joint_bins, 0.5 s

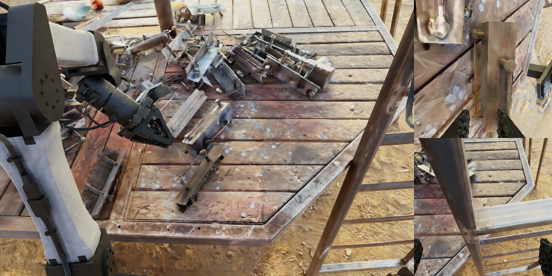R joints -18 51 64 -49 -16 -10, 272 -270 305, 83 2 -56, 1 -100 -2, 94. L joints 11 110 74 -75 43 39, 289 171 91, -13 -73 -67, -28 -62 73, 25. Camera -94 5 561, 64 13 -76, 12 -99 -7

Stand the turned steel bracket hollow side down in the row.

128 128 128 128 128 128 255 139 126 119 118 135 145 67
